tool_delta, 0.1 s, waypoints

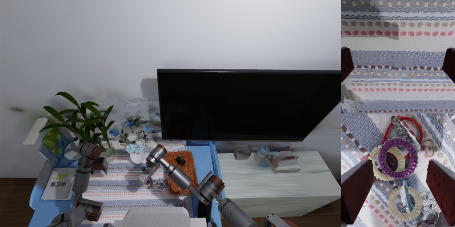R -159 1155 477, -16 98 13, 62 0 78, 47. L -481 1136 503, 0 100 -1, 100 0 0, 84. Camera 1222, -1 75 67, 100 1 0

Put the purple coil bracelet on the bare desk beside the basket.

R503499506500501500520 L500500500
